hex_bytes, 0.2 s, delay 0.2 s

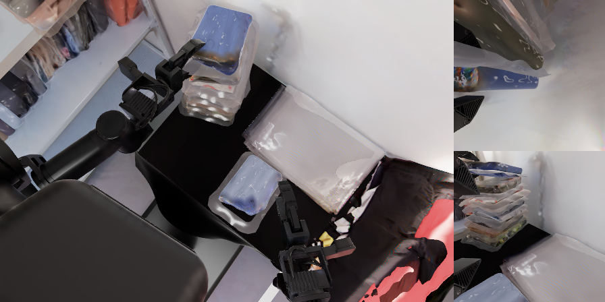R 152 766 28, -13 48 87, 7 88 -48, 81. L -79 729 431, 58 28 76, 11 -96 26, 52. Camera 1044, 0 98 18, 100 0 0

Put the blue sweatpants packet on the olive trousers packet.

80080080080080080034C7EC7B38039458228533D9
